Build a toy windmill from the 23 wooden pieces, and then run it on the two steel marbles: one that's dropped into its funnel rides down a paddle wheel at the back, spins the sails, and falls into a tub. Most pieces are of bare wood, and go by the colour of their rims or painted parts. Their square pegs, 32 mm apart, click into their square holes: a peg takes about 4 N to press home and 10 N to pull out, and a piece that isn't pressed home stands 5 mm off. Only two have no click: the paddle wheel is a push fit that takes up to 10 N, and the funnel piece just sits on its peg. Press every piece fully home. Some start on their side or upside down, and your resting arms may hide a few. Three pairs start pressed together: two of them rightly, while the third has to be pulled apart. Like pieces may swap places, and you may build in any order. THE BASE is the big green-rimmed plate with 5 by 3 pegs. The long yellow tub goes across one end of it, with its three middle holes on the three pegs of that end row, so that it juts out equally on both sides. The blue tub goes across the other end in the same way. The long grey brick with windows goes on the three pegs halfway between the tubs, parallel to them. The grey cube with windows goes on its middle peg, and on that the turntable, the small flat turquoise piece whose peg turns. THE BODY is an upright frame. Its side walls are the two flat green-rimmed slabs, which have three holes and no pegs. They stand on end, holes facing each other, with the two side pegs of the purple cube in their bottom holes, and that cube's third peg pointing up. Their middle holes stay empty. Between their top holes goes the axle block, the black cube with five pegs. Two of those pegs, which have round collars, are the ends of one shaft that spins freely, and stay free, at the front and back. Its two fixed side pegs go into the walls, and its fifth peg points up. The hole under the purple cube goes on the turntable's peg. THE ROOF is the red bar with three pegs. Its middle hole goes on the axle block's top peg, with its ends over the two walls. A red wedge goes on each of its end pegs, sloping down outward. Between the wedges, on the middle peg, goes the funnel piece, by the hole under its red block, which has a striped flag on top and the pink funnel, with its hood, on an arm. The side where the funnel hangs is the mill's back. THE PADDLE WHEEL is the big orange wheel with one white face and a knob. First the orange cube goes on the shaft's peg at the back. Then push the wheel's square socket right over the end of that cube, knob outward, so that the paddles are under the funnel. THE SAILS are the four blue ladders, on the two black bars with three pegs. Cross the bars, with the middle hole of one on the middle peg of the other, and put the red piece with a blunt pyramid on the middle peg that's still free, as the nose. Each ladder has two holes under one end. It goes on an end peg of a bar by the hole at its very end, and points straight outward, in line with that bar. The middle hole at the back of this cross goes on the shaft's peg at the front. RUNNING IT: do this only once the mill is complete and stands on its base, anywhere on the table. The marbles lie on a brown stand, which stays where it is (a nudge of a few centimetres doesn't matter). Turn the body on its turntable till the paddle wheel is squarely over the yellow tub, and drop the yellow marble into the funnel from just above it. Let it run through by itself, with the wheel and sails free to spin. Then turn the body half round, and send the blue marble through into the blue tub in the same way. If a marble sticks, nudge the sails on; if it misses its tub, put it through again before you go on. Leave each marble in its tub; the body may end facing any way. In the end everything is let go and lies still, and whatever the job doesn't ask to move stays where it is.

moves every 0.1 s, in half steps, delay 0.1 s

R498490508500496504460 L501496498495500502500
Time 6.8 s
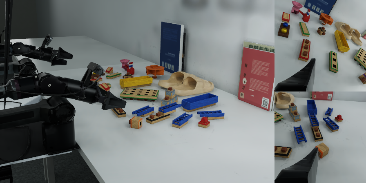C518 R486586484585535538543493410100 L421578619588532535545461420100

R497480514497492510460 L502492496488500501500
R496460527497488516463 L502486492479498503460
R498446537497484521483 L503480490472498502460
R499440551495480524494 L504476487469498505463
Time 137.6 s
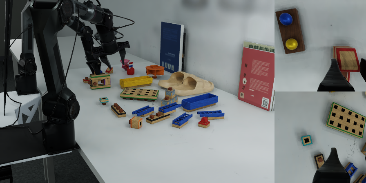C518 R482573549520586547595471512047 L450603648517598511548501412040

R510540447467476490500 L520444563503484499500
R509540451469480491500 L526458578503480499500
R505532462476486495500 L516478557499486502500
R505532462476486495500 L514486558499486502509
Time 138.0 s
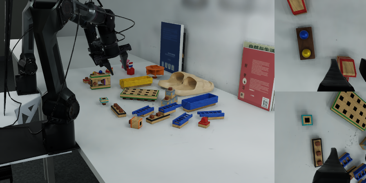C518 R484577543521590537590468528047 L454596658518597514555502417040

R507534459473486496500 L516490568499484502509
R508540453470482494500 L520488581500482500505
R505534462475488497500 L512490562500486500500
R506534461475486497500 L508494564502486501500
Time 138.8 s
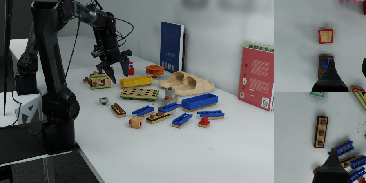C518 R486582533524595521581469549047 L460596681515597517568502427047

R508540444466478492500 L502516559500486500500
R510544434458472490500 L503522548500490500500
R513546428454472489500 L502524532502494501500
R514544427454472489500 L500512518
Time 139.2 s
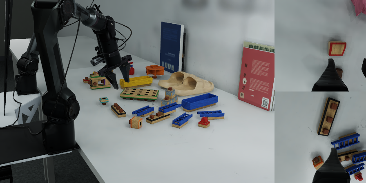C518 R489586526528596508573473563047 L460601687514598517572502431047

R514544427453472490500 L500500513
R511542427453470490500 L501492512
R510542429454470489500 L500492509
R512542430454470489500 L498492508
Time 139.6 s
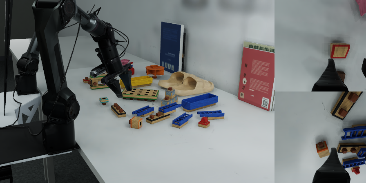C518 R491592516535593494560483578047 L461602688514598517572502431047

R513538437458472490500 L498492508
R510530449468478493500 L500492509
R509528460476484495500 L501494507
R509528469479488497500 L500494504
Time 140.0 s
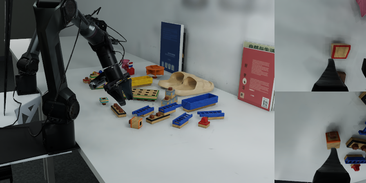C518 R493596509542589483549494587047 L461602689514597518572503431047

R508528475483490498500
R507526477485492499500
R505522480489494499500
R504522482491496500500
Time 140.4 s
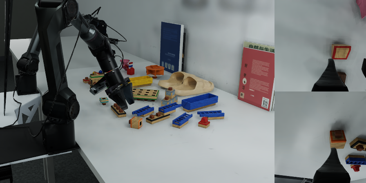C518 R495598507544588481544497590047 L460601689514597518572503431047

R506522483493498501500
R506524483492500503500
R504524482492500503500
R502518483492500503500
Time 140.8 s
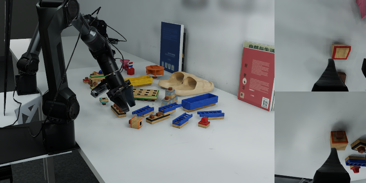C518 R496600507545587481543498590047 L460601689514597518572503431047

R501514485493500501500
R499512484493500501500
R498510486495500502500
R498510486495502502500
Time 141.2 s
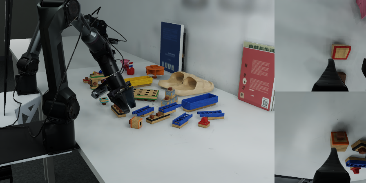C518 R496601507545587481542498591047 L460601689514597518572503431047

R498510486495502502500
R497508487
R499506493
R500502496
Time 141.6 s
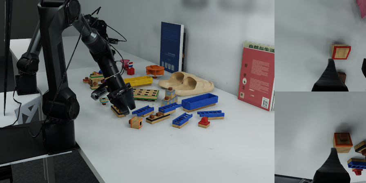C518 R496602505544587479543500590047 L460601689514597518572503431047

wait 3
L502518505
L504532511498498499500
L505538513
L506542510
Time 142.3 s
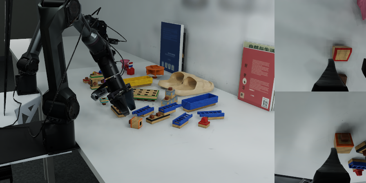C518 R496602505544587479543500590047 L461603690514597519573503431047

L507538508
L507532504
L507528504
L505526503
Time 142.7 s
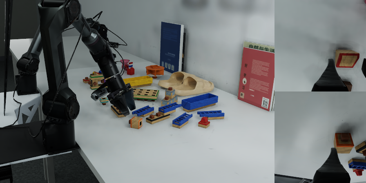C518 R496602505544587479543500590047 L461607691514597519573503432047

L505526503
L504524502
L504524500
L504522500
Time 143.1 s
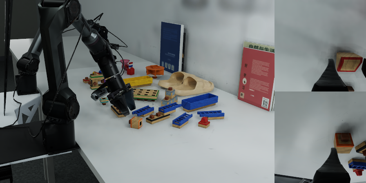C518 R496602505544587479543500590047 L462610692514597519573503432047

L503518499
L503514499
L501512498500500500460
L501512498500500500460
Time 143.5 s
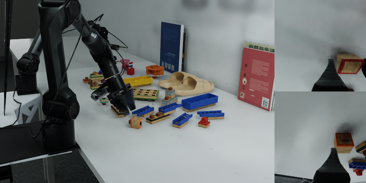C518 R496602505544587479543500590047 L462611692514597519573503432041

L501512498497500501466
L498514495497500501470
L498512495497500501470
L498512495497500501470
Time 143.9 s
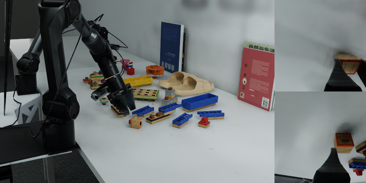C518 R496602505544587479543500590047 L462610693515597520573503432030

L498510495
L498510495
L497510496
L497508496
L497508496
L499508497
L499508497
L499508497
L499508497
L499506497
L499506497
L499506497
L499506497
L499506497
L499488497
L499470497
L496444494
L498416490
L496380480503504499490
L498348472507508495490
L495354455508510493490
